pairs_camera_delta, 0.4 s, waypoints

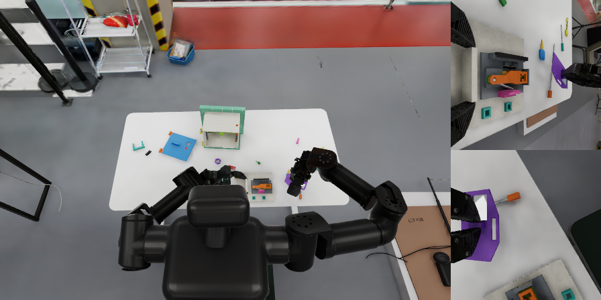R 347 153 1273, 10 41 91, -89 -38 26, 8. L 112 184 1319, 87 23 44, 1 87 -49, 70. Camera 1256, -1 -49 -87

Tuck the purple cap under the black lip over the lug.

R: position x=-119 y=+6 z=-9 rotation rx=-4.5 ry=-11.8 rz=-16.5 grip=-8 | L: position x=+0 y=+0 z=+0 rotation rx=+0.1 ry=+0.0 rz=+0.0 grip=-41
